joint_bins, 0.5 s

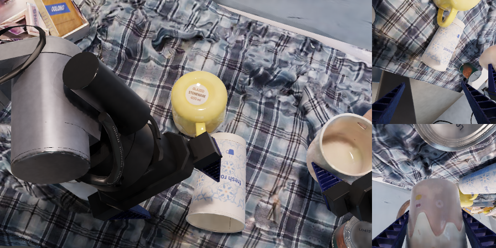R joints -6 -15 -11 -116 -49 76 50, 410 -172 124, 52 46 -72, -66 75 0, 83. L joints -51 51 -47 -118 73 76 -12, 306 36 151, 5 -39 -92, 54 -77 35, 103. Camera 142 -5 871, 34 7 -94, 19 -98 0

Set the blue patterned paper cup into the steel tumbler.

128 128 128 128 128 128 128 150 112 110 102 132 96 135 151 255
